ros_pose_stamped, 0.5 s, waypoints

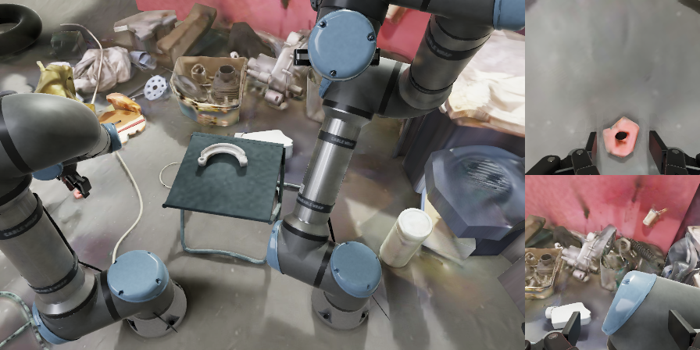R 271 -177 561, 79 -21 -58, -18 -98 11, 88. L 374 535 20, 0 0 -100, -51 -86 0, 57. Camera -341 -3 971, 63 -4 -78, -4 -100 2
right_pose: {position: {x: 0.2707, y: -0.1768, z: 0.5610}, orientation: {x: 0.887, y: -0.055, z: 0.449, w: 0.089}}
right_gripper: {position: 0.0876}
left_pose: {position: {x: 0.3735, y: 0.5347, z: 0.0203}, orientation: {x: 0.965, y: -0.264, z: -0.001, w: 0.001}}
left_gripper: {position: 0.0574}

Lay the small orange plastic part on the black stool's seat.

left_pose: {position: {x: 0.3733, y: 0.5346, z: 0.0158}, orientation: {x: 0.966, y: -0.259, z: -0.001, w: 0.001}}
left_gripper: {position: 0.0183}
